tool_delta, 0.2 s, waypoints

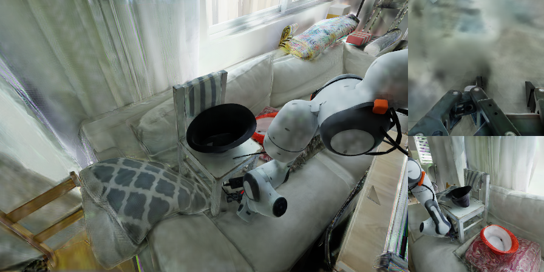R 69 900 517, -42 70 58, 90 27 33, 47. Camera 884, -5 69 73, 100 7 0

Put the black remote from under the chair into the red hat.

R500500500499499501510
